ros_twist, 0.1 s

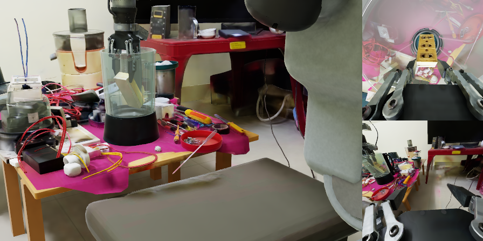R 418 -338 208, 93 24 -30, 25 -97 0, 101. L 650 167 176, -1 5 -100, -92 -38 -1, 49. Camera -410 625 398, 82 -50 -29, -52 -85 0

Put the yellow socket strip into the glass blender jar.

right_twist: {linear: {x: 0.000, y: 0.000, z: 0.000}, angular: {x: 0.00, y: 0.00, z: 0.00}}
right_gripper: {position: 0.101}
left_twist: {linear: {x: 0.001, y: 0.002, z: -0.030}, angular: {x: 0.00, y: 0.00, z: 0.00}}
left_gripper: {position: 0.005}
